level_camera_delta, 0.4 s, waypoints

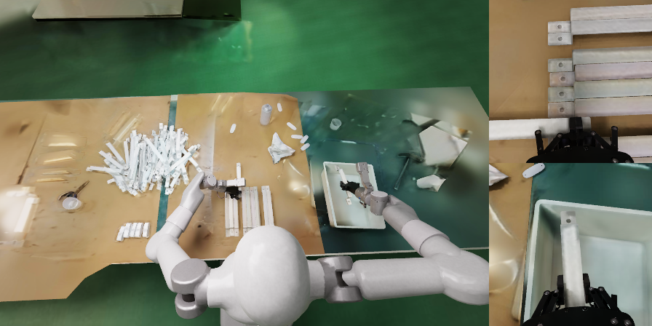R 520 1063 358, -8 79 61, 99 0 13, 23. L -32 1197 348, 62 79 3, 6 0 -100, 0. Camera 1231, 0 91 41, 100 0 0

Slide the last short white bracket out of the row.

R549495479501499499488 L498499531501500501500
